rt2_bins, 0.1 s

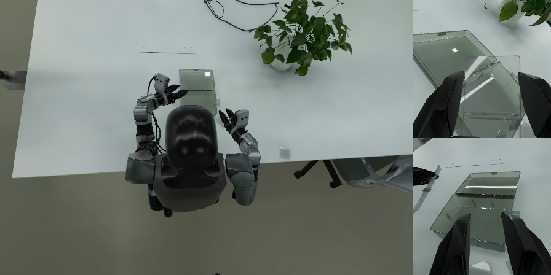R 242 -152 150, 87 42 -27, 35 -90 -26, 26. L 349 13 125, 55 -79 -26, -62 -60 51, 50. Camera -70 53 926, 25 -16 -95, -4 -99 16

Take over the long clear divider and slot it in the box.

0 129 129 128 127 128 128 173 128 128 128 128 129 128 229
